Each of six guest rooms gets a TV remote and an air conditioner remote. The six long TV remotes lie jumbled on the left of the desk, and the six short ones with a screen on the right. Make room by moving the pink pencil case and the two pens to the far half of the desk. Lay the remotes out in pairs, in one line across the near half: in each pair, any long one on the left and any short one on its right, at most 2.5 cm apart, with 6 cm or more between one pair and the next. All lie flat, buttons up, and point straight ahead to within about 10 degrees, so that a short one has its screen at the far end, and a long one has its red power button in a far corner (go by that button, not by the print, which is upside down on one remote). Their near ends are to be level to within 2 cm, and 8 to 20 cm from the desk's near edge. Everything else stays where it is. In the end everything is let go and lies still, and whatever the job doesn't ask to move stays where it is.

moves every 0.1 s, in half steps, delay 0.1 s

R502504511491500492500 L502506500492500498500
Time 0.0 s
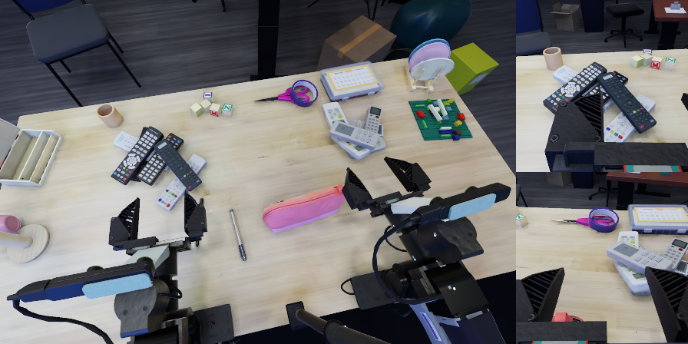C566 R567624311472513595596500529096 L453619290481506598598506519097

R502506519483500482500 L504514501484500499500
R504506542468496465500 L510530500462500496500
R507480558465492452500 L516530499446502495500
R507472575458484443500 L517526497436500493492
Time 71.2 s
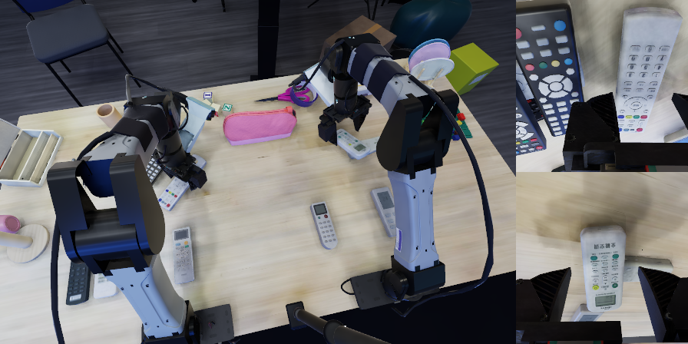C566 R569658351528594480583487554080 L450662316493599487586499449074

R501526496 L496520507
R501522496 L497518504
R501520496 L498516502
R501520496 L498514502
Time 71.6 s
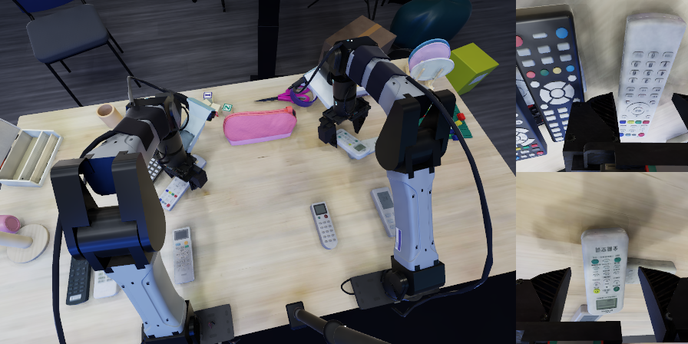C566 R569658351528594479583488554080 L450663317493599487586499449074

R501520496 L498514502
R501520496 L498514502
R500518498 L498514500
R500514502 L499512496
R499508504 L499508494
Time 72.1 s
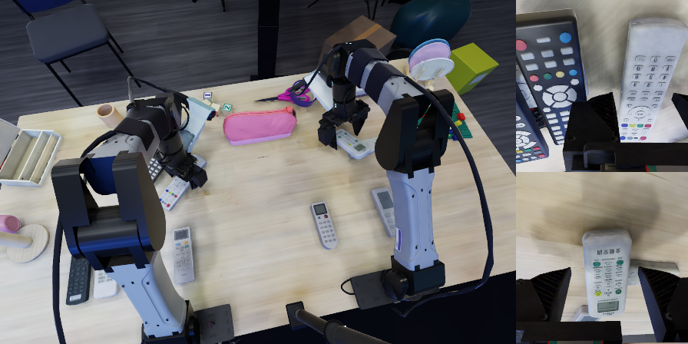C566 R569660350528593478583488555080 L450664317493599488586500449074

R499504504 L499504496
hold
hold
hold
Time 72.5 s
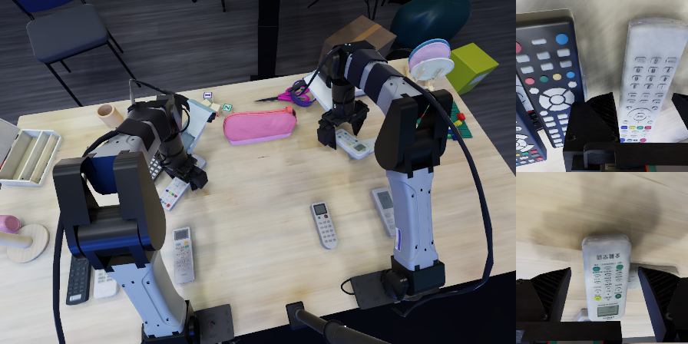C566 R569661351528594478583488554080 L450665317493599488586500449074

hold
R500500498498500500460 L500498500498500500460
R498500498498500500460 L500498500498500500460
R498498498500500500460 L500498500500500500460
R498498500500500500460 L502498500500500500460
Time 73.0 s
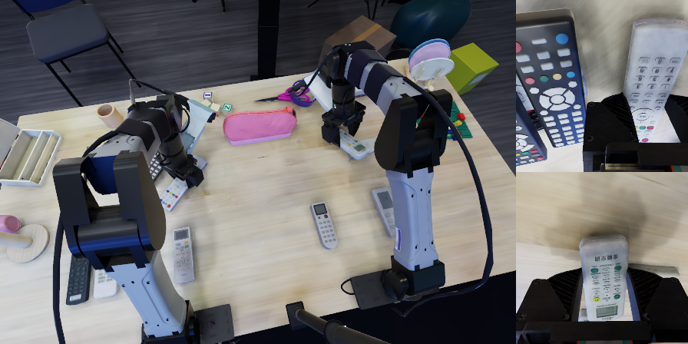C566 R569661351528594478583488554050 L450665317493599488586500449048

R498498498500500500460 L502498500500500500460
R498498498500500500460 L500498500498500498460
R498474500504500501490 L500484500500500498490
R498452500509500504490 L500472500502500498490
R507404493524512505490 L504434501506502499490
R517358487537524507490 L506394501510502500490
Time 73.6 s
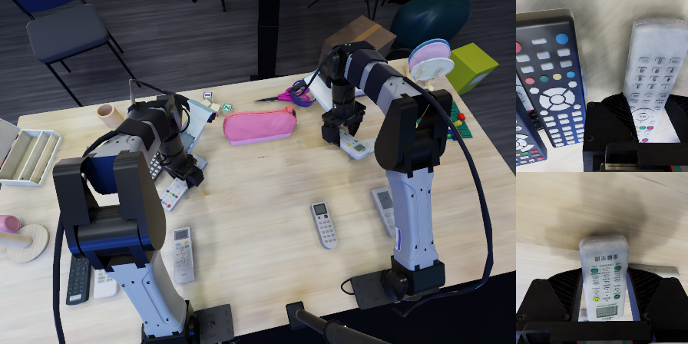C566 R569661350528593478583488554050 L450665316493599487586500449048

R542364476548560506490 L538386491513530498490
R561388471556594505490 L569384479515556495490
R575436460552618504490 L599408465513582495490
R578474458546630503490 L616442450507598493490
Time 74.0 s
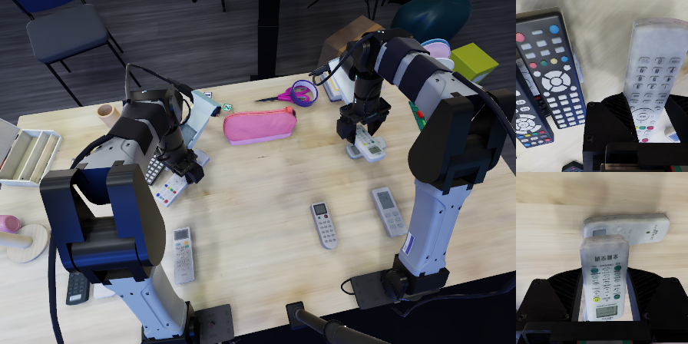C566 R580645341523596484596480520050 L457652316492600495575503434048

R572486466546634503490 L613472443501602494490
R567482471548636504490 L608480450503604495490
R566474475549638502490 L608478462507602493490
R568470475549638502490 L612472471514604493490
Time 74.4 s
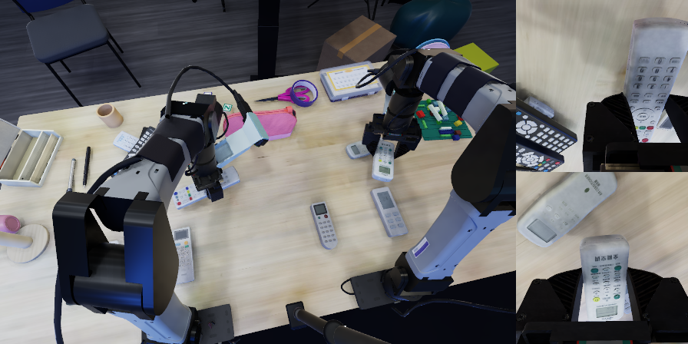C566 R595648329515597482587479455050 L476652305490599493532496405048

R571472471545638501490 L613470476516604491490
R572476468540638502490 L613472476514604491490
R574478468536638501490 L611474475514602493490
R574480468533638500490 L611476473514602493490
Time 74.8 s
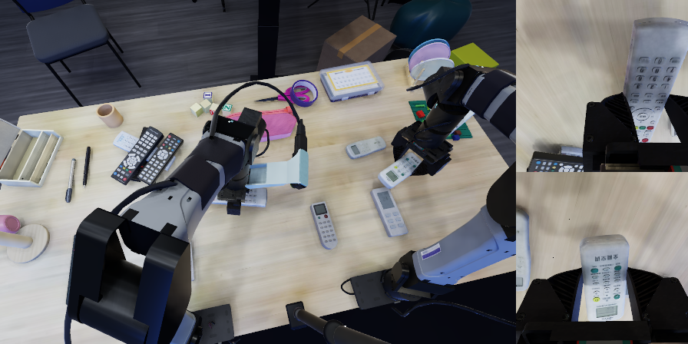C566 R609649319506599486537485408050 L494652298490600499480497402048

R574480466531636500490 L612476470511602494490
R575480464527636499490 L610474469513602496490
R577480462525636499490 L610472471513602496490
R579480463521636498490 L611472475513602496490
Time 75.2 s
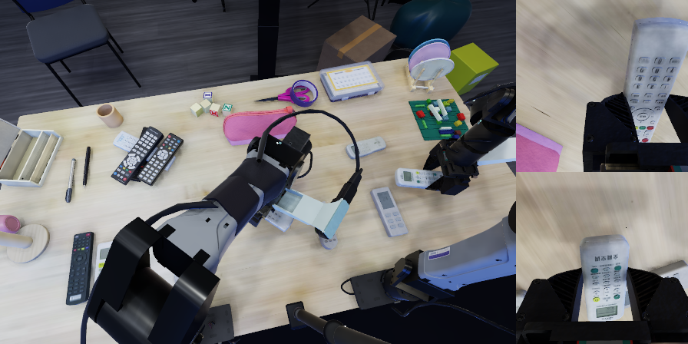C566 R623650309498599490469490405050 L511652290491600503433497426048

R577480462519634498490 L612480480513602498490
R577480460515634499490 L615488484513602498490
R575504462513628498490 L589526493510578500490
R573530464508624500490 L561556502508554500490
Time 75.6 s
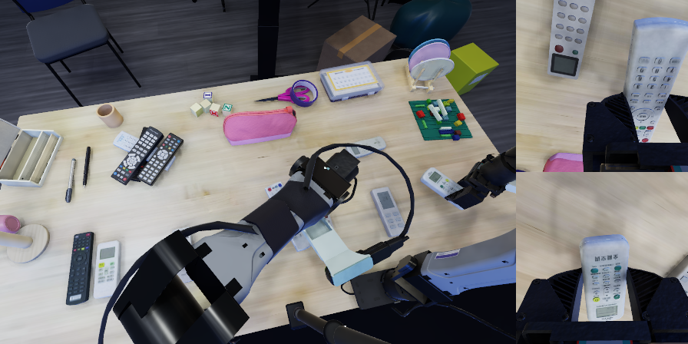C566 R637650298493600495417491446050 L528653283494599509406497467048

R548554485508586500490 L534556513509528498490
R522570502506550501490 L519548516509514496490
R507554518509524498490 L513528515507508495490
R509530526511512494490 L513514515507506493490
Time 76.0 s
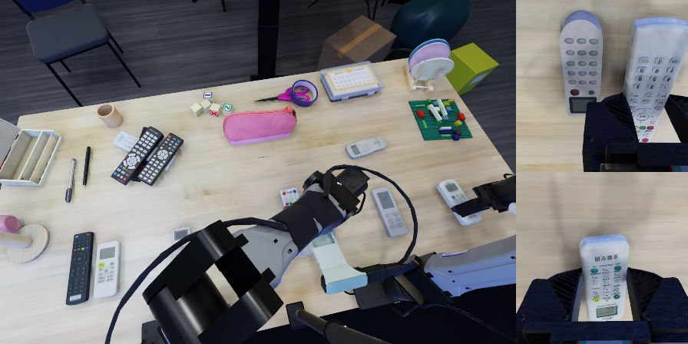C566 R641661292489599495403488477050 L530662283494599510403497477048

R511508527512508492490 L512506513505504495490
R509498524509506494490 L507504507505504497490
R502496519509504496490 L503502505
R499496516507504497490 L503500505
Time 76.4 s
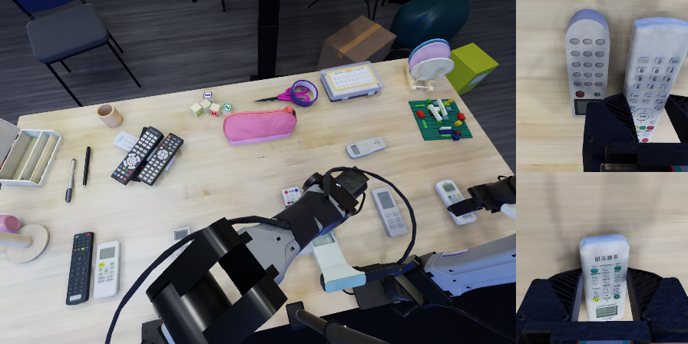C566 R643663293492600498403491479050 L532663284496599512403498478048

R499496514506504499490
R499494514506502499490
R500494512506502499490
R500494510
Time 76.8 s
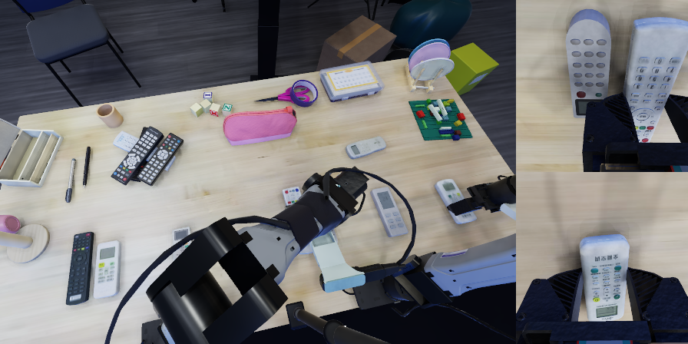C566 R643663294492600499402492480050 L532663284496599512402499479048

R499496506 L502496500
R499496504 L502494500
R500494502 L500494500
R500494502 L500494500
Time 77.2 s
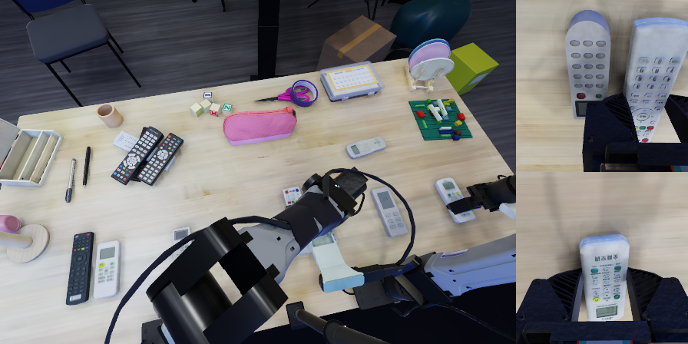C566 R642663295491600500402492481050 L532663285496599512402499479048

R502494502 L500494500
R502494500 L502494500
R502494500 L502494500
R502494500 L502494500
R502494500 L502494500
R502494500 L502494502
R502496500 L502494500
L502494500
L502494500
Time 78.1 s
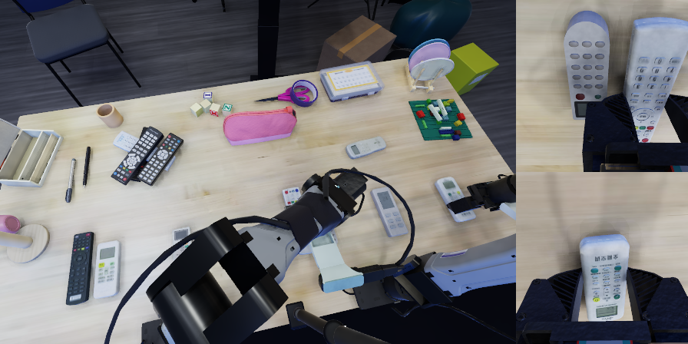C566 R643662295492600501402492481050 L532663284496599512402499479048

L502494500
hold
hold
hold
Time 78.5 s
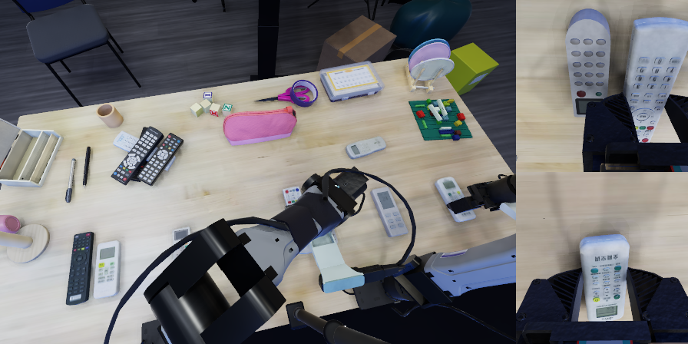C566 R643662295492600501402492481050 L532663285497599513402499479048

hold
R500500500498500500514 L500500500500500500514
R500500500498500500508 L500500500500500500508
R500500500500500500506 L500500500500500500507
hold
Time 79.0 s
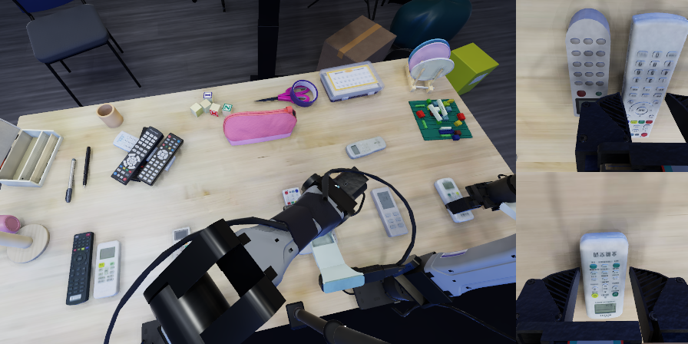C566 R642662295492600501402492481057 L532663285497599513402500479056

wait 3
R500498500 L500486500
R500496500 L500468500
R500492500 L500428500
R500488500 L500392500
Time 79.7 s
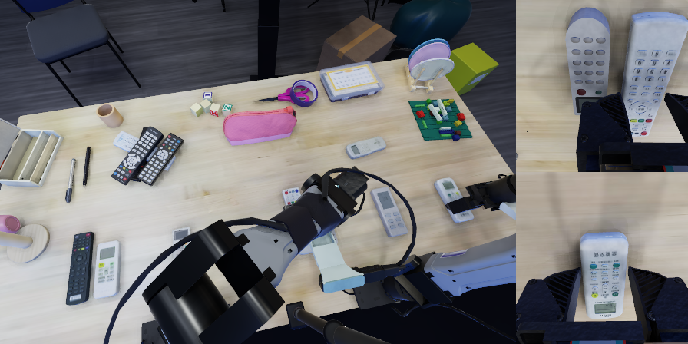C566 R642662295492600501402492481057 L532660285496599513402499479056

R500480500 L458386516501476496500
R500474500 L411404525501452496500
R498468498 L354446534496424497500
R493464495 L327480547493406496500
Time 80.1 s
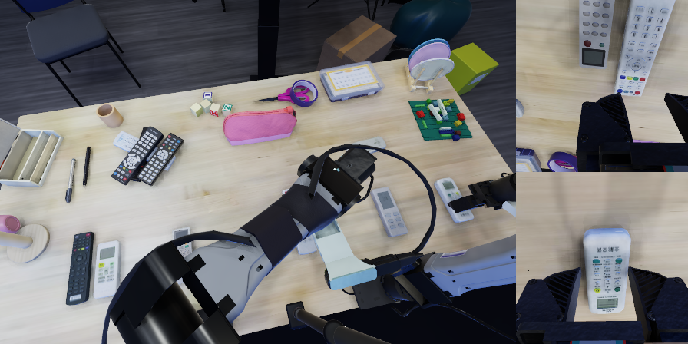C566 R644660296494600502402494480057 L525642291501598519407508464056

R491462492 L320504545491398496505
R489458492 L328510543493396493505
R489458492495500503500 L340506545496396489506
R487458491495500505500 L345500549501396486500
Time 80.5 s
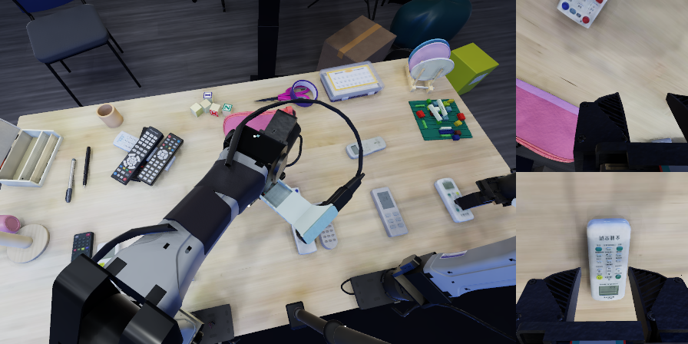C566 R644654296494600503402495480057 L496642301493598517439509421062

R487460491495500505500 L349498553504396482505
R488460489495500505500 L354498556506398481500
R486462489495500505506 L359498563508398479500
R486460489495500505506 L364496577513398478500
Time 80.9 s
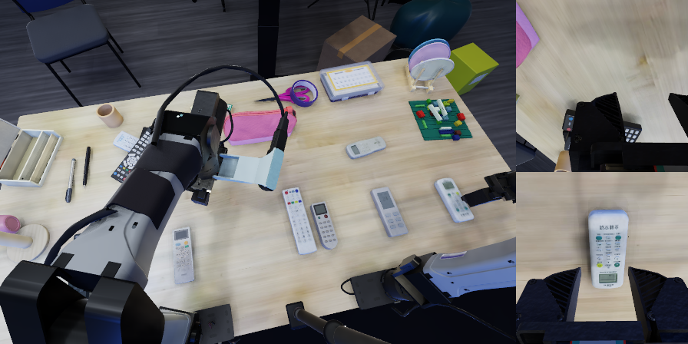C566 R644648297494600503402495480059 L468640309488598516490515402066

R488462489495500505509 L363504583511398476505
R488464489495500505506 L362512578509398475505
R488470489495500505507 L360512576509396473505
R488474489495500505505 L361512574511396474500
